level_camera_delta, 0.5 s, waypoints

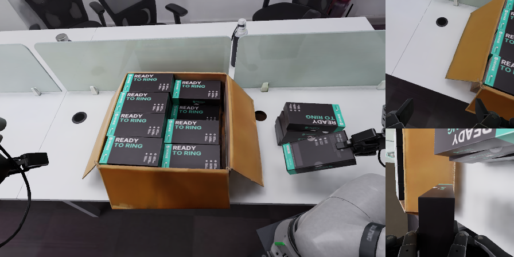R 433 654 339, -87 49 6, 49 87 -2, 41. L -441 482 225, -14 88 45, 96 0 29, 89. Camera 859, -5 83 55, 100 6 0

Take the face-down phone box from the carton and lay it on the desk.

R504597500499498502459
